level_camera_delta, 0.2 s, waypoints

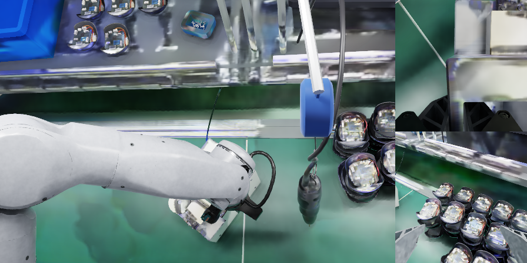R 313 665 75, -34 56 76, 91 -2 42, 82. L -112 861 127, -4 100 -5, -78 0 62, 7. Camera 966, -22 92 32, 97 23 0

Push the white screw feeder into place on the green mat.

L500489504501500500493
